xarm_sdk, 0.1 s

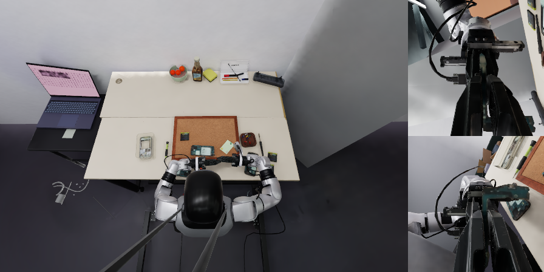R 244 -68 148, 10 99 -3, 43 -7 -90, 5. L 230 -63 141, 5 -100 8, 40 -5 -91, 5. Camera -46 -2 1002, 44 1 -90, 1 -100 -1
right.set_servo_cartesian([243.9, -68.0, 148.2, -91.9, -25.7, -4.7])
right.set_gripper_position(55)
left.set_servo_cartesian([229.6, -62.7, 141.5, -85.0, 23.5, -175.0])
left.set_gripper_position(56)

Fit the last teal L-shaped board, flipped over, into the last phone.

right.set_servo_cartesian([244.2, -67.8, 147.9, -92.0, -25.8, -4.7])
right.set_gripper_position(0)
left.set_servo_cartesian([229.9, -62.5, 141.2, -85.1, 23.5, -174.9])
left.set_gripper_position(28)
